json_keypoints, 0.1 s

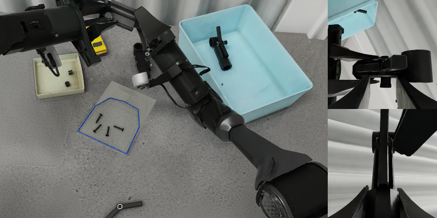R 459 -17 274, 66 61 43, -49 -8 87, 30. L 436 52 296, 61 -72 -32, 77 44 46, 26. Camera 0 -3 714, 50 -10 -86, -2 -99 11
{"right": {"points": [379.4, -90.4, 222.2, 470.9, -14.5, 252.1, 446.6, -18.8, 295.4]}, "left": {"points": [362.5, 138.9, 335.1, 453.3, 62.3, 306.7, 418.1, 42.0, 285.8]}}

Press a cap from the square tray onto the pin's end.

{"right": {"points": [380.6, -90.8, 219.5, 465.4, -16.1, 261.0, 455.7, -17.5, 278.5]}, "left": {"points": [337.0, 155.8, 366.0, 428.2, 79.9, 336.8, 393.9, 62.6, 311.1]}}
